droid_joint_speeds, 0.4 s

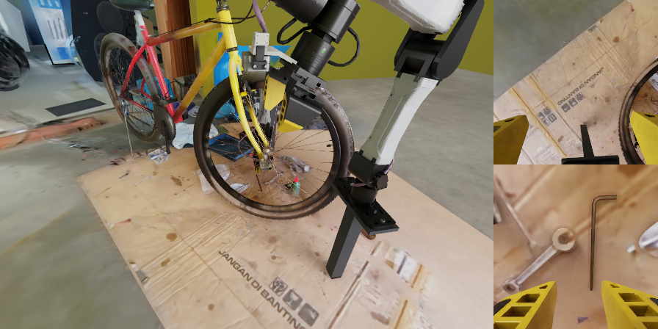R joints 67 161 81 -8 -4 -22, 139 -109 90, -5 5 -100, 100 -2 -5, 40. L joints 12 78 97 -83 7 10, 281 498 652, 45 -4 -89, -1 -100 3, 94. Camera 402 880 804, -14 -82 -55, -99 17 0

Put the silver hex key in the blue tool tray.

[0.01, 0.18, 0.14, 0.03, -0.01, -0.01, 0.58, 0.00, 0.00, 0.00, 0.00, 0.00, 0.00, 0.00]
